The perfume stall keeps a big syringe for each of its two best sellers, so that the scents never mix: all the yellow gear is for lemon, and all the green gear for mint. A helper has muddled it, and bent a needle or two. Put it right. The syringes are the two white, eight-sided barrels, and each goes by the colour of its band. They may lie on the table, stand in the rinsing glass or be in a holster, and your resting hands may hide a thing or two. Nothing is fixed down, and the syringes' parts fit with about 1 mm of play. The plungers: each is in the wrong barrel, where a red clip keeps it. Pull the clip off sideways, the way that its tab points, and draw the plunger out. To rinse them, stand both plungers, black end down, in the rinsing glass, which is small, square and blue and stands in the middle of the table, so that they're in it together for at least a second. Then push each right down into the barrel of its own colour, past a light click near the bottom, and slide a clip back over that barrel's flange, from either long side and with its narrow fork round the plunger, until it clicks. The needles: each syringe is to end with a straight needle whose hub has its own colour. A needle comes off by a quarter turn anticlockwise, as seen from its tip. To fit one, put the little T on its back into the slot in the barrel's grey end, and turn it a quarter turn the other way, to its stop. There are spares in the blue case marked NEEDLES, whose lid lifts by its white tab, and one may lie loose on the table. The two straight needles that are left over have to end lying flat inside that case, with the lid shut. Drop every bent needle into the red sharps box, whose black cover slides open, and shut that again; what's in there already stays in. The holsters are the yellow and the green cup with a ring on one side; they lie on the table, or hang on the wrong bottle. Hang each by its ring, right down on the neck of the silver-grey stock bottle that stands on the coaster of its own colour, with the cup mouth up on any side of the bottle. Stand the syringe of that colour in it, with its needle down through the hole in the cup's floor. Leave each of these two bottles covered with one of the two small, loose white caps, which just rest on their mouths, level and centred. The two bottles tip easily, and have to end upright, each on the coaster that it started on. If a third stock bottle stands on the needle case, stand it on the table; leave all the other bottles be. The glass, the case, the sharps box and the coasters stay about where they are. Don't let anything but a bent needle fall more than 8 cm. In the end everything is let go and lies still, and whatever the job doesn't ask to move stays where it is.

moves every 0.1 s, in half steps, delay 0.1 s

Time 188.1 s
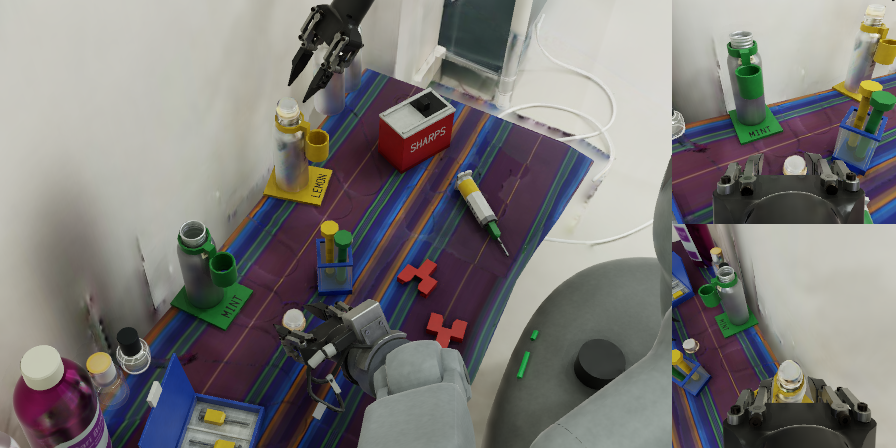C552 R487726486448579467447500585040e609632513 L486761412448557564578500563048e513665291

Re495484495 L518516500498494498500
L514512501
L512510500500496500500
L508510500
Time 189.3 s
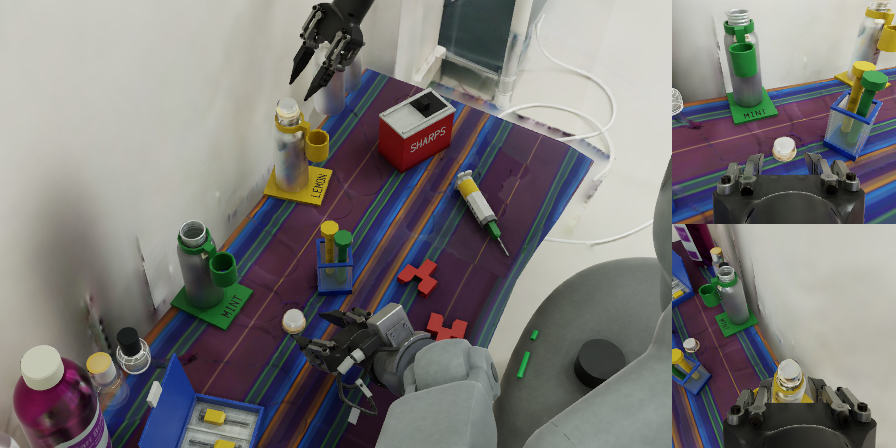C552 R487726486448579467447500585040e609628512 L491766412445558560573499568048e513671294

hold
L497504505
L494508509
L487516516
L482522519
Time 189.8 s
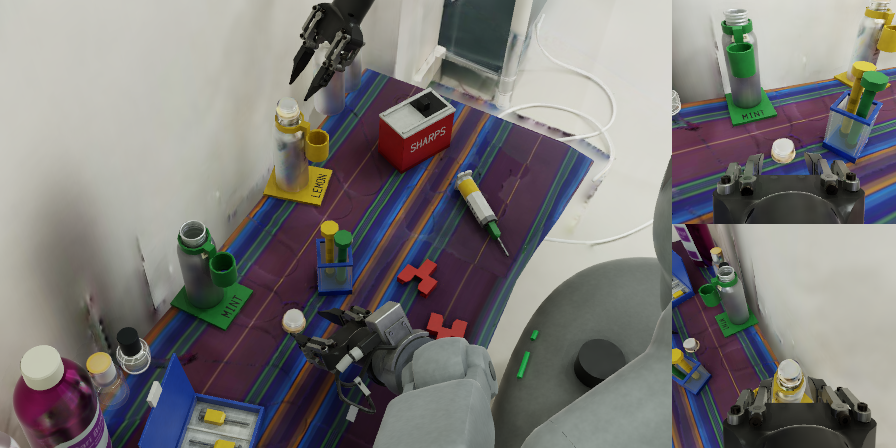C552 R487726486448579467447500585040e609628512 L490767413445558560573499568048e513672295

L478522520
L478522520
L480518516
L485514511
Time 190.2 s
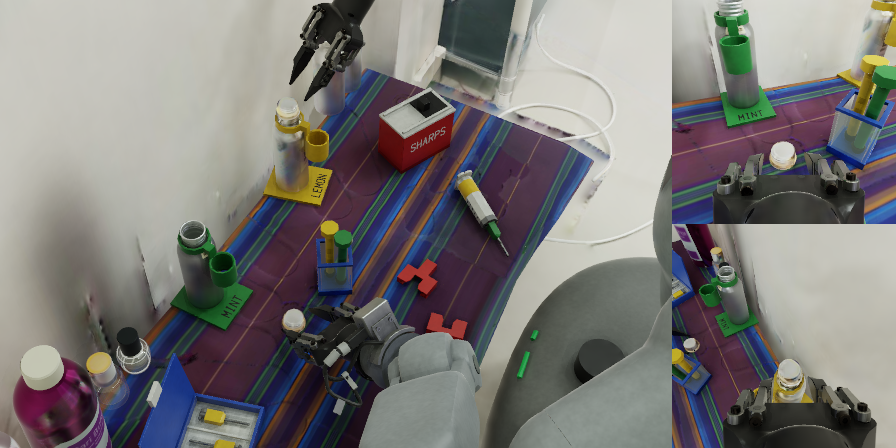C552 R487726486448579467447500585040e609628512 L487771417445558560573499568048e511674299

L493510505500500502460
L495502503500500502460
L498500500500500500462
L498502500500500500471
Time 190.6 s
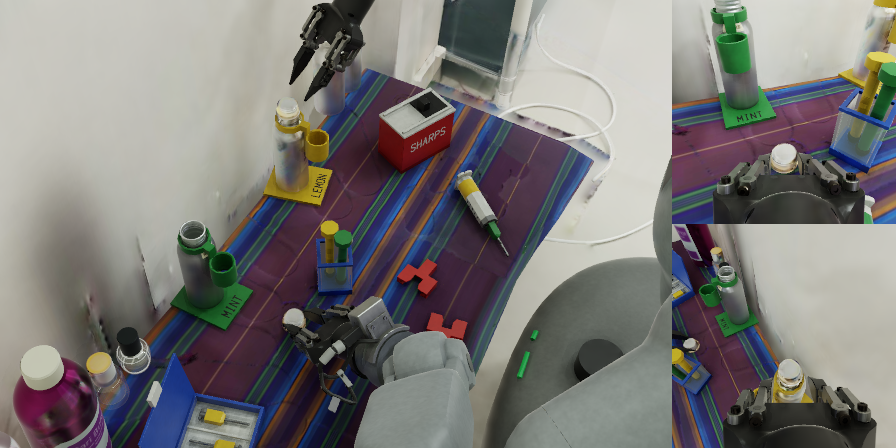C552 R487726486448579467447500585040e609628512 L485772418444557560573500568029e511675301

L498502500500500500471
L498500500500500500471
L498490500
L498480500
L491456492e508484471
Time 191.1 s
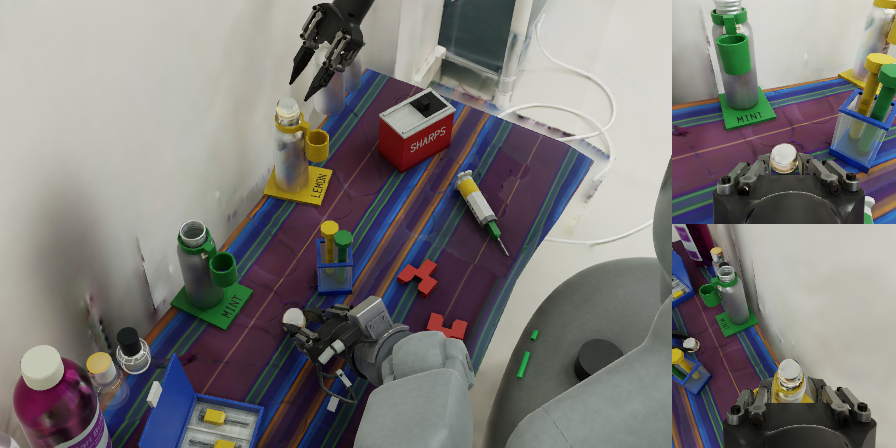C552 R487726486448579467447500585040e609628512 L485771418445558560574500568029e511674300

L482436486e513474458
L465420472500496500490
L454416464
L442410464
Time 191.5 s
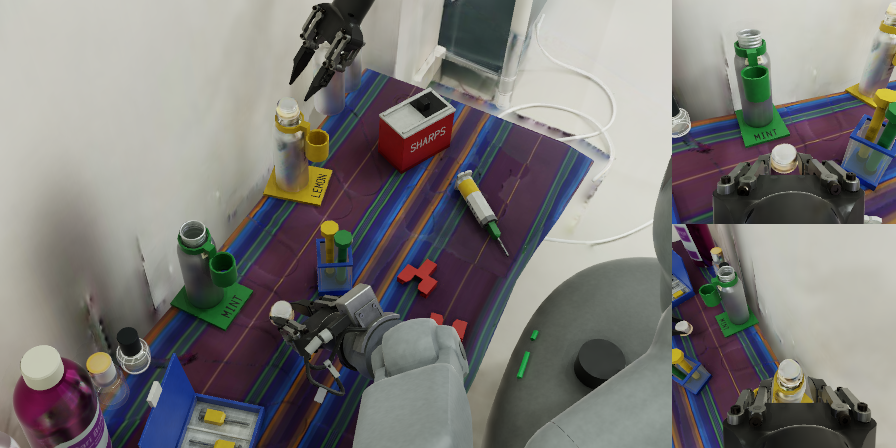C552 R487726486448579467447500585040e609628512 L480759413444558559573500569029e513668292

L440410465
L438404481e526468454
L438404496e521478468
L449410528
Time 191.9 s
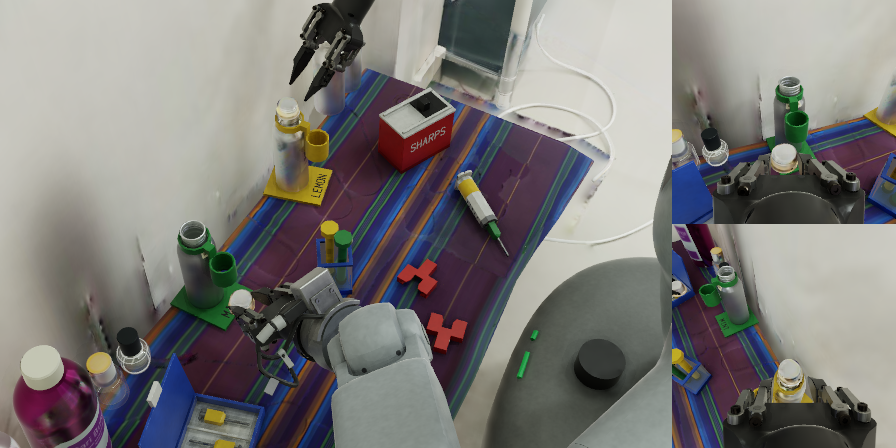C552 R487726486448579467447500585040e609628512 L468742407444559559573501569029e517659282

L457420552
L475448552
L485474534
L494494519
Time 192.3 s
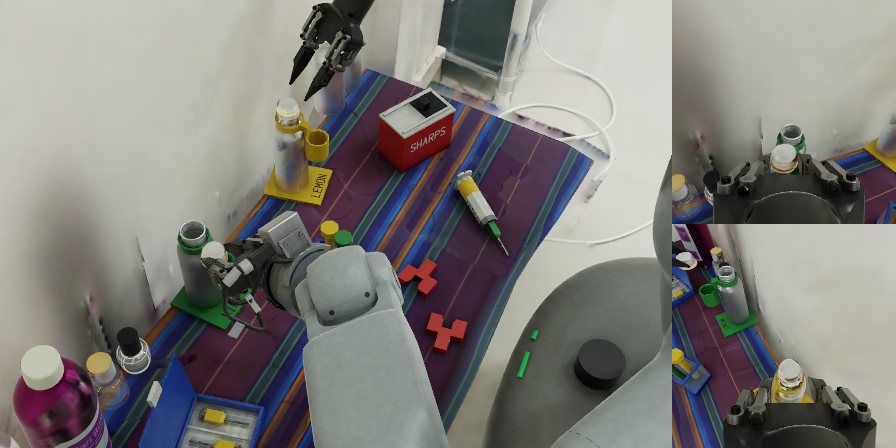C552 R487726486448579467447500585040e609628512 L462729416444558559573500569029e515657285

L496492520502502500490
L495492515
L496494511
L496494511
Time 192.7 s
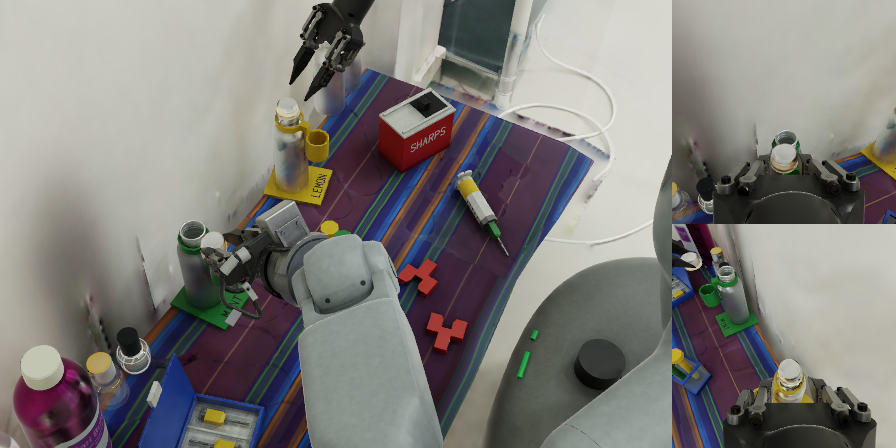C552 R487726486448579467447500585040e609628512 L462728419445558560573500568029e514658287

L496494511
L496494511
L496494509e499512506
L497498504e502510502
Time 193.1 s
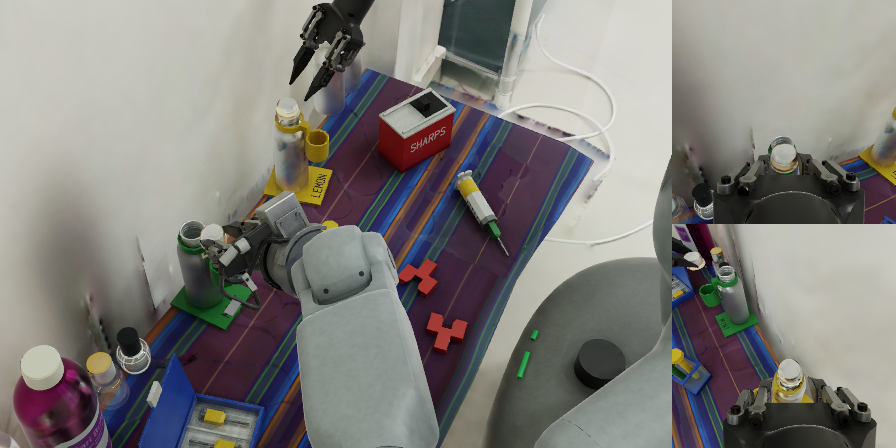C552 R487726486448579467447500585040e609628512 L461727421445558560574500568029e513658288

hold
hold
hold
L493500505
L490502508
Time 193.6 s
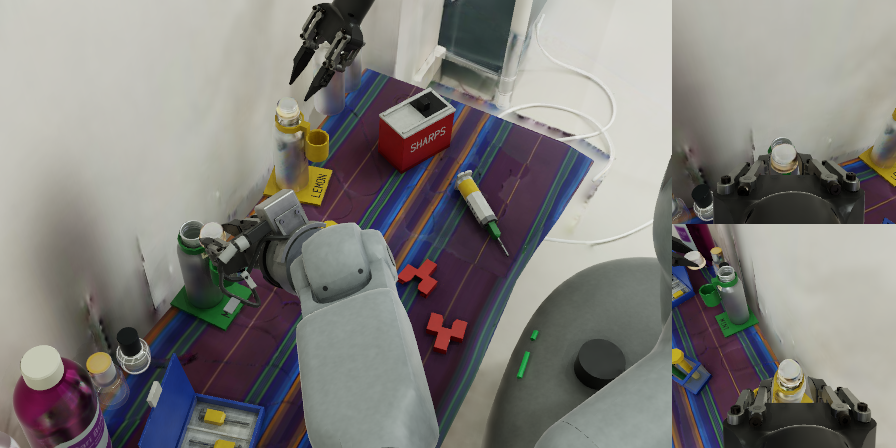C552 R487726486448579467447500585040e609628512 L461726421445558560573500568029e513659289

L484502517
L479504524
L474504527
L472504525
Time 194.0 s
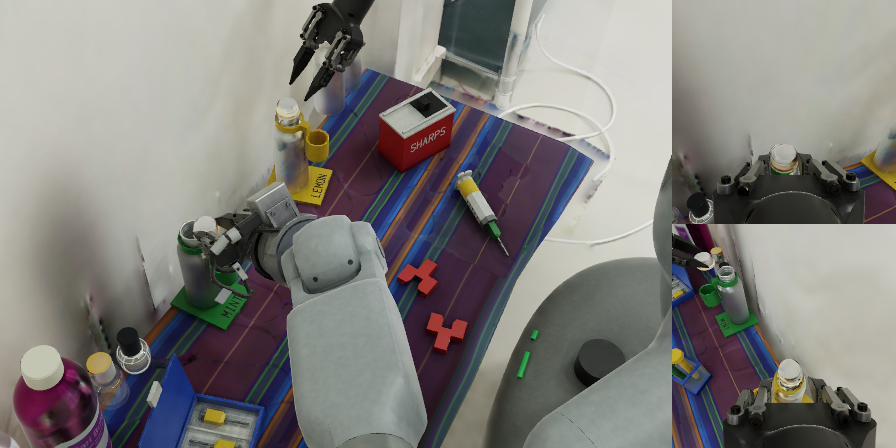C552 R487726486448579467447500585040e609628512 L458727425445558560573500568029e511660292

L480502516
L485506513
L487508512
L489508512
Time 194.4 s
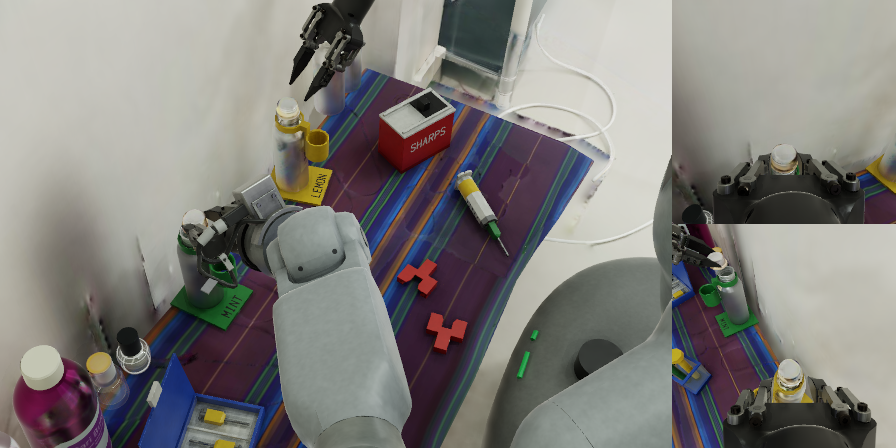C552 R487726486448579467447500585040e609628512 L455728428444557560573500568029e509661296

L495510505
L497512504
L500514502e504516503
L500510502e504514501
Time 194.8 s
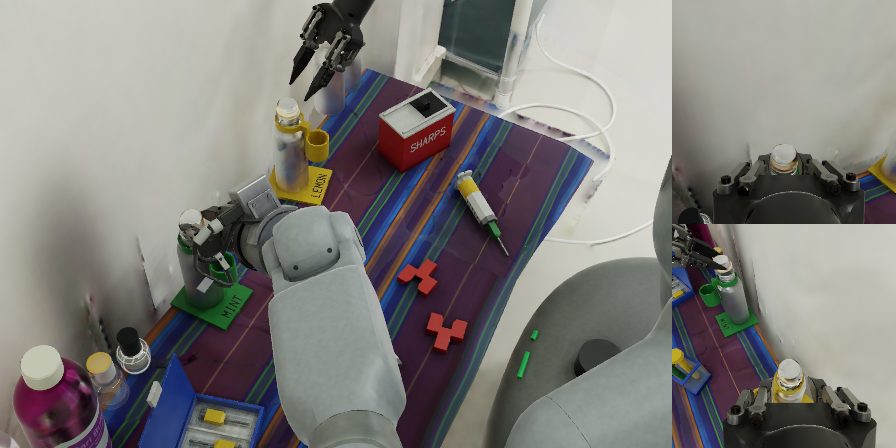C552 R487726486448579467447500585040e609628512 L453730430444557560573500568029e508662297

L500510500
L500508502
L500506502
hold
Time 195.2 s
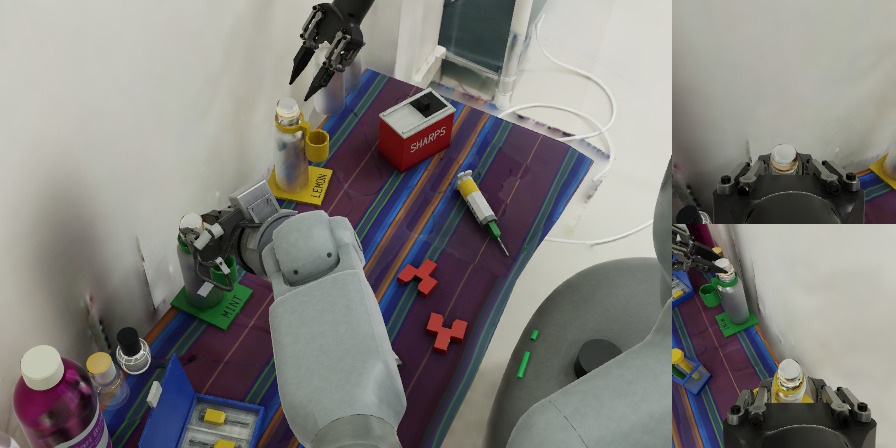C552 R487726486448579467447500585040e609628512 L453732430444558560573500568029e509664298

hold
hold
R509504498502494498500 L500500500500500500514
R517510497506490499500 L500500500500500500513
R534520495513482498500 L503498496500500500511
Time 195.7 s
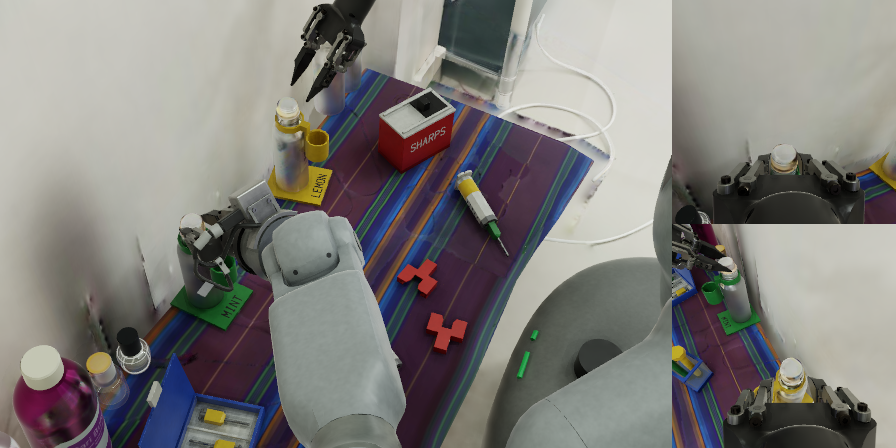C552 R488726486449579467445499583040e609628512 L453732430444558560573500568034e509664298

R551528492515476499500 L505496495
R561532492517472497500 L513488486
R567536491519470496500 L518480479
R566534489519468496500 L523476478
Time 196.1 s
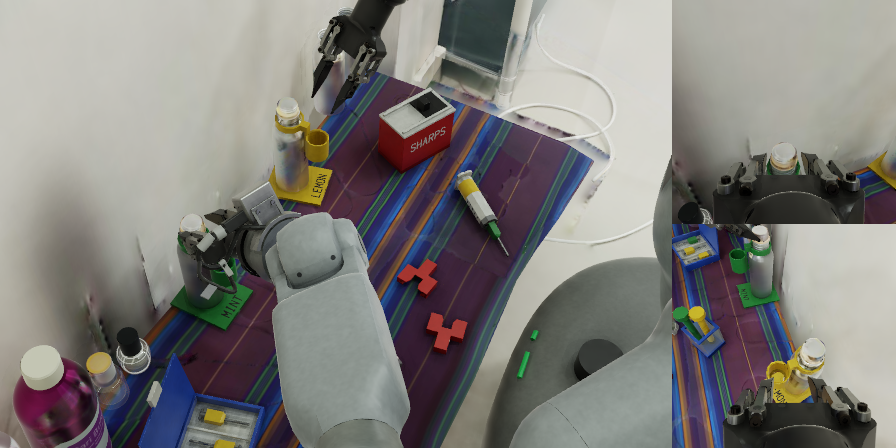C552 R497732484455584468430490571040e611626512 L455731428444558560573500568041e510664296

R566536489517468497500e523504507 L525474478
R566536489517468497500e523508509 L517482487
R564534486515468495500 L507492497
R562532486515468495500
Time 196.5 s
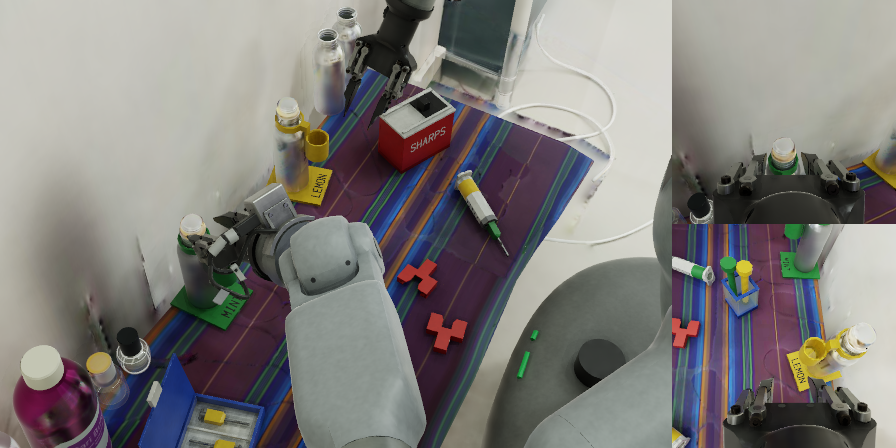C552 R510739482464589470415483550040e614626513 L458728424444557560573500568041e511662292

R563534490515468495500
R566534487514466493500
R566534489514466493500
R562534488514466493500e507508504
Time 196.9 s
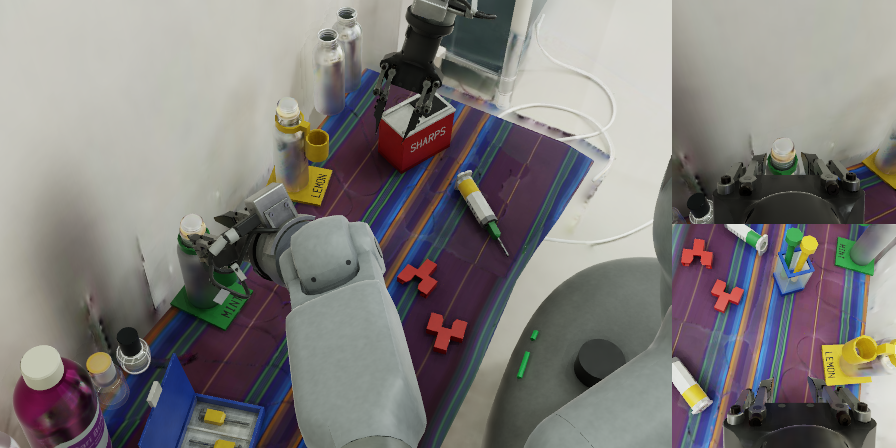C552 R522745480474593473405482527040e615624512 L458728424444558560573500568041e511662292

R564534486512466492500e507512506
R560530486509466494500
R562532488512466492500
R564534488512466492500
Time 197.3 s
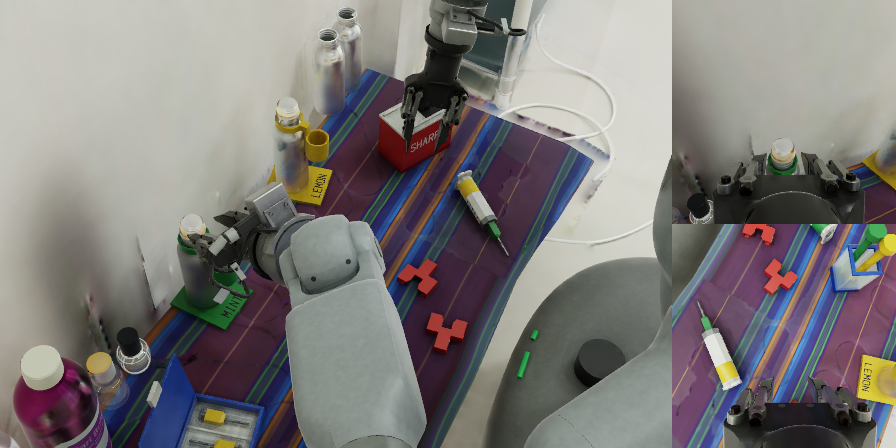C552 R534752478485596477401485501040e615624513 L458728424444558560573500568041e511662292

R560532488510466492500
R538520493506478493500
R532516494506482493500e498508502
R531518496505482495500e500510502
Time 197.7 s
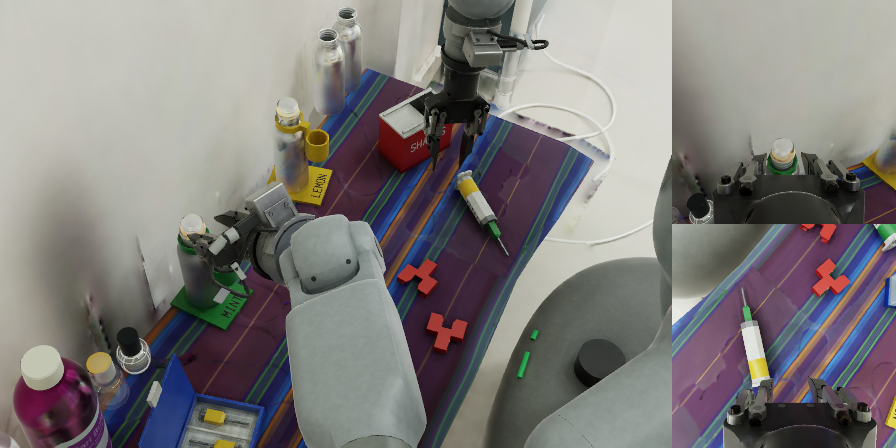C552 R544757476494598481403490480040e613624512 L458727425444558560573500568041e511662292

R531516490503482496500
R526512495503486496500
R524512495503488496500
R519510498505490497500
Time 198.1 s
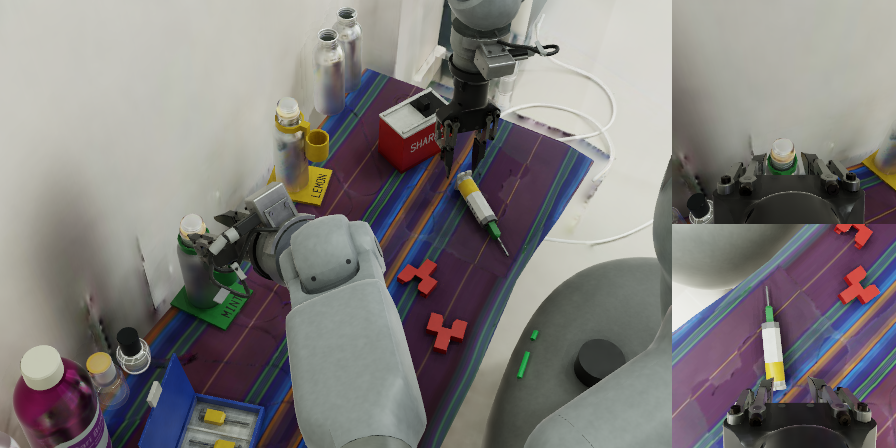C552 R549759475499599483405493469040e612624512 L458727425444558560573500568041e511662292

R515508497503492496500
R513508498502494498500
R512508500502494498500
R513508498502494498500
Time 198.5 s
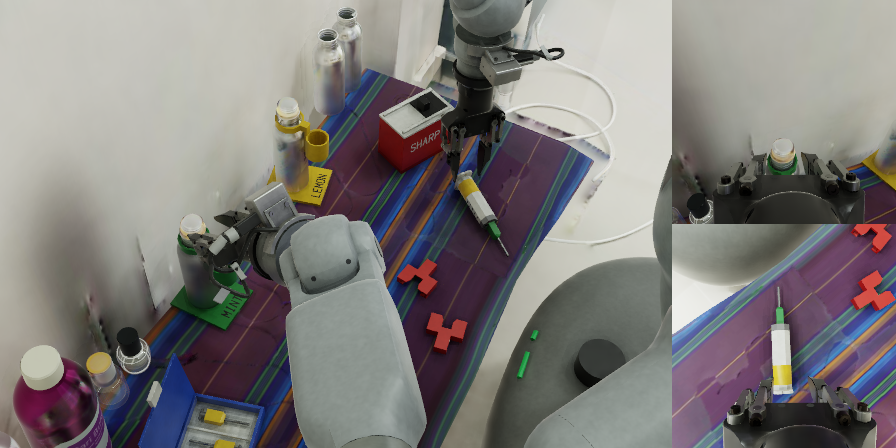C552 R551761475501599485407495464040e611624512 L458727425444558560573500568041e511662292

R513506498501494496500
R511506498
R506504501
hold
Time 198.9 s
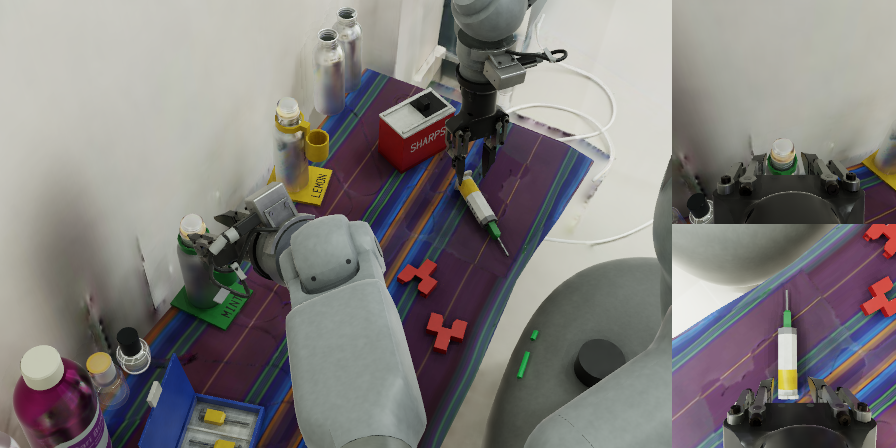C552 R553762474503599485408497461040e610624511 L458727425444558560573500568041e511662292

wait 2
R502508500
R502514500
R500524498502502498500
R500530498
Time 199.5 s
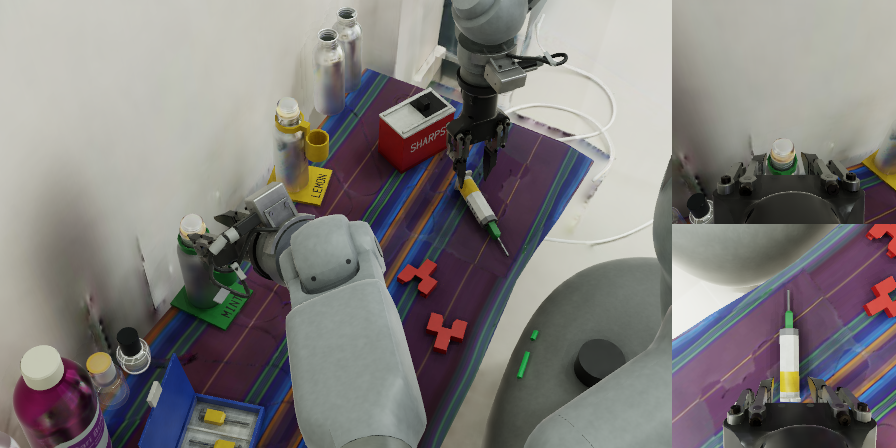C552 R554764474503599486408497461040e609625511 L458727425444558560573500568041e511662292

R501532494500500498500
R500532498
R498526500
R498520500
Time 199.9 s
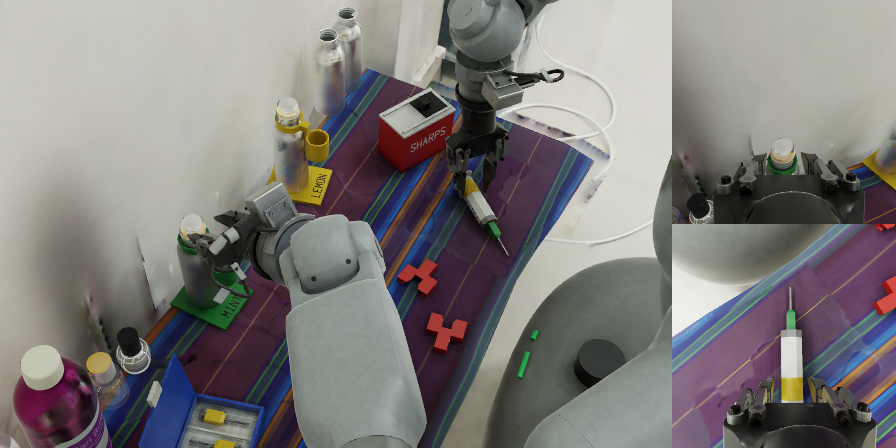C552 R554770473504599486408499461040e606628511 L458727425444558560573500568041e511662292

R498510500500502500460
R498504500500502500460
R496500499500500500470
R496500499500500500476
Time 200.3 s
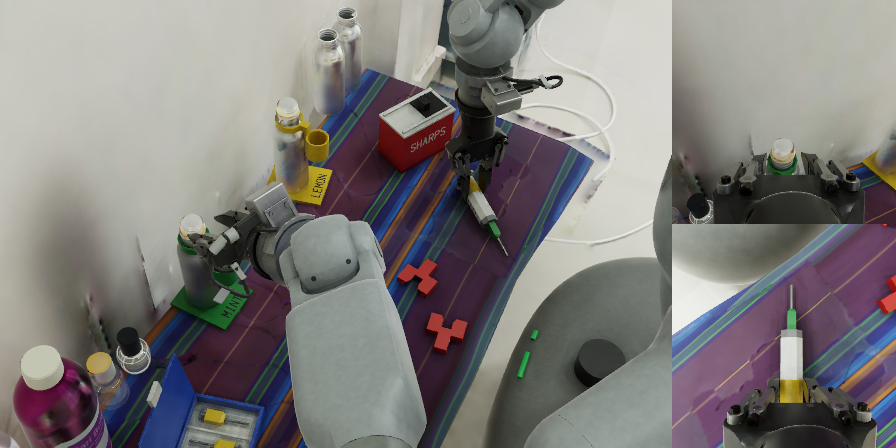C552 R554772473505599486408499462025e605630511 L458727425444558560573500568041e511662292

R496500499500500500476e504508503
R498500500500500500476e505508503
R498490502 L515494497500506500500
R498480502 L531490496498510500500
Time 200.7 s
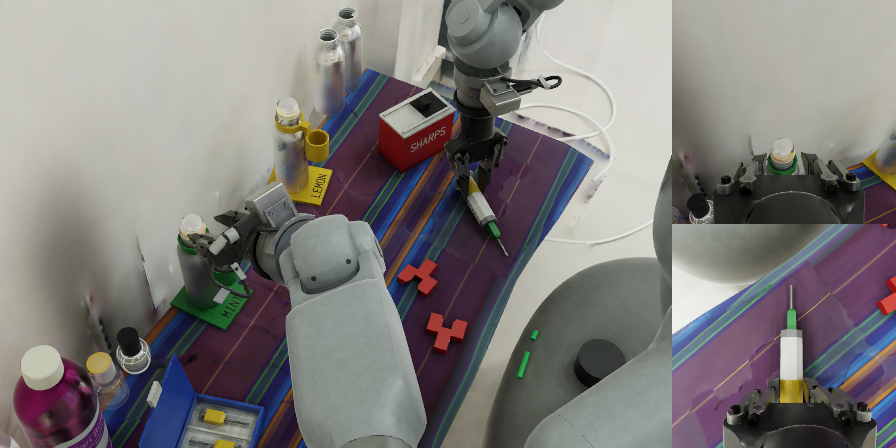C552 R554772473505599486408499461025e605630511 L459727425445558560574500567041e512661291

R495468497501500504490 L551486492498518500500
R492462490500500508490 L568482495498524498500
R494464489500498508490 L561484492498522498500
R489468483502496513490 L564486495498522500487
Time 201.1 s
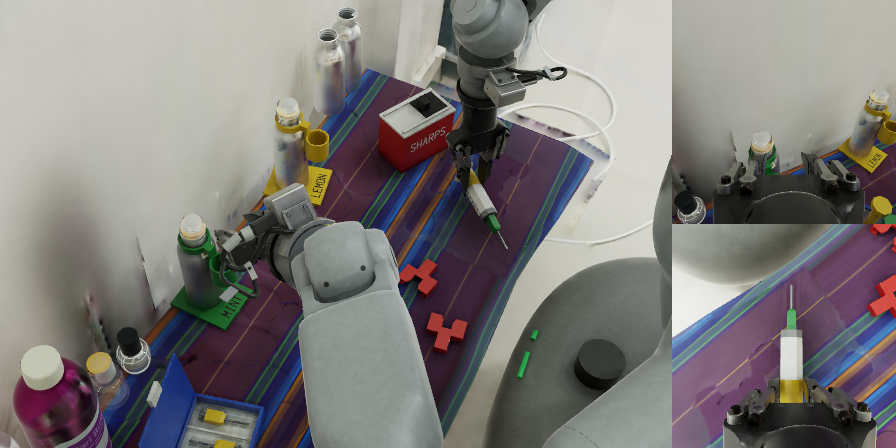C552 R553766472502599487408497461025e609627512 L469724424454559566582500557041e515658286

R484468478502496519490 L569492490496524499487
R485466473502496521490e543498511 L575492491496526497490
R488468471502496521490e545504511 L573496492496524497500e522498474
R482468466502494523490 L575502491495524497500e519500477
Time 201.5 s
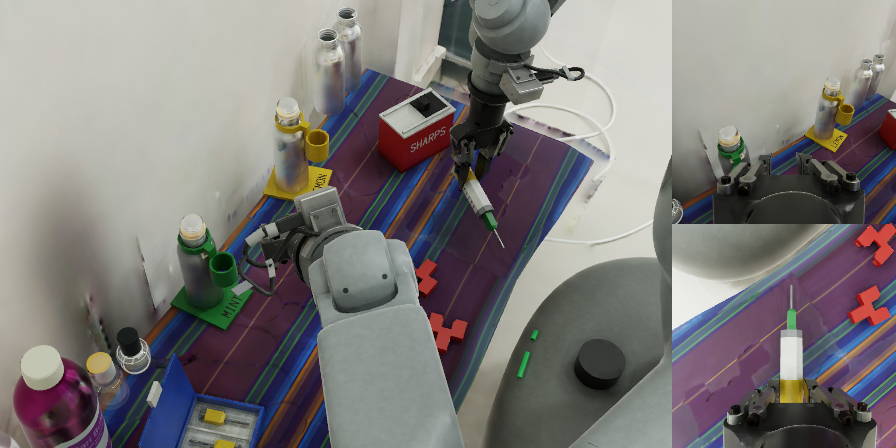C552 R550760469490599490410487458025e615625513 L483722422466561572591500542028e518655280

R480468465503494525490 L577504491495524495500
R488480477501496515490 L544500495498514498500
R492482478501496515490 L542506494496514497500
R484476478504496521490 L561512492495520497500
